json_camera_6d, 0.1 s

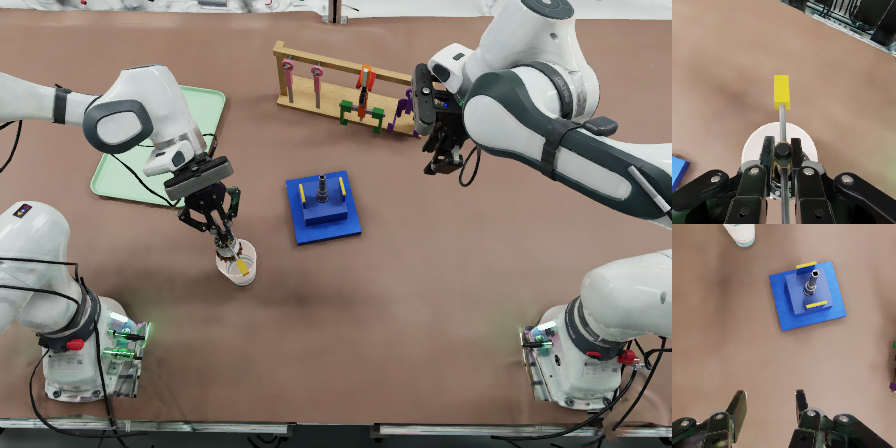R 175 -121 899, -24 43 87, -1 -90 44, 43. L -228 24 997, 32 85 42, -85 45 -27, 12. Camera 1100, 2 -44 -90
{"right": {"position": [0.175, -0.121, 0.899], "rotation": [-0.971, -0.099, -0.216, -0.007, -0.897, 0.443], "gripper": 0.043}, "left": {"position": [-0.228, 0.024, 0.997], "rotation": [0.416, 0.271, -0.868, -0.851, 0.451, -0.267], "gripper": 0.012}}

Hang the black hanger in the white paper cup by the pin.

{"right": {"position": [0.176, -0.120, 0.897], "rotation": [-0.970, -0.099, -0.224, -0.009, -0.899, 0.437], "gripper": 0.043}, "left": {"position": [-0.220, 0.029, 0.988], "rotation": [0.371, 0.252, -0.894, -0.861, 0.453, -0.230], "gripper": 0.000}}
